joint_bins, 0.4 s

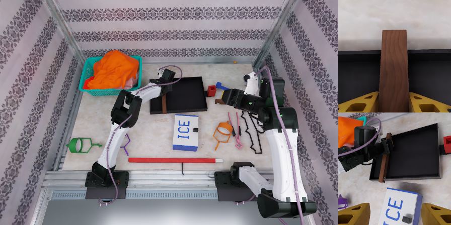R joints 0 55 73 -57 -27 17, 258 -226 337, 69 46 -57, 15 -85 -50, 43. L joints -31 142 109 -18 -23 -26, 555 48 32, 70 4 -72, 5 -100 -1, 22. Camera -164 -4 945, 50 2 -87, 0 -100 -2

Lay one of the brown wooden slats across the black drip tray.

127 127 128 122 153 150 142 128 128 128 128 128 128 112
